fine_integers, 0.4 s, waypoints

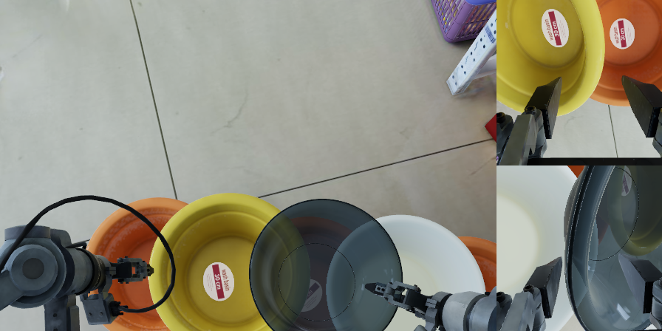R 221 -223 311, 32 54 -78, 27 74 62, 53. L 274 195 314, 13 -33 -94, 1 94 -33, 53. Camera 92 10 1440, 31 -1 -95, -4 -100 0
22082,-22301,31060,5459,27138,9154,5267,27354,19461,31419,-218,29734,-5065,5337

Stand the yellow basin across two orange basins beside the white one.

21764,-23045,31985,5392,27125,9086,5487,27331,19393,31371,-295,29733,-5031,5448
